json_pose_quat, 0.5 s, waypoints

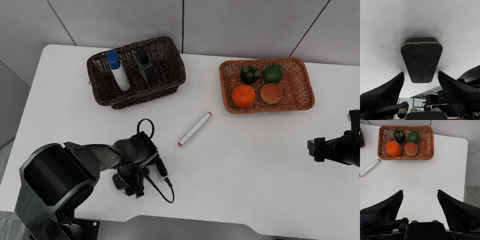R 280 -330 210, 41 7 -91, 16 -99 0, 83. L 175 205 18, -23 36 -90, -84 -54 -1, 81. Camera 69 21 855, 35 3 -94, 9 -100 0
{"right": {"position": [0.280, -0.330, 0.210], "rotation": [0.019, -0.974, -0.077, -0.213], "gripper": 0.083}, "left": {"position": [0.175, 0.205, 0.018], "rotation": [0.108, -0.857, 0.466, 0.190], "gripper": 0.081}}

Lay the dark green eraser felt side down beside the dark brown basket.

{"right": {"rotation": [0.018, -0.974, -0.077, -0.213], "gripper": 0.084}, "left": {"position": [0.174, 0.207, 0.016], "rotation": [0.106, -0.859, 0.464, 0.190]}}
